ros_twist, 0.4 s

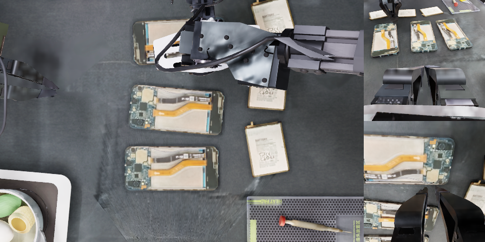R 91 -45 34, 8 -3 -100, 13 -99 4, 9. L 39 195 82, -17 -85 -49, -98 19 0, 0. Camera -26 -17 865, 2 2 -100, 0 -100 -2

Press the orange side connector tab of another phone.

right_twist: {linear: {x: -0.023, y: 0.020, z: 0.004}, angular: {x: 0.00, y: -0.02, z: -0.06}}
right_gripper: {position: 0.009}
left_twist: {linear: {x: 0.001, y: -0.024, z: -0.007}, angular: {x: 0.00, y: 0.00, z: 0.02}}
left_gripper: {position: 0.000}
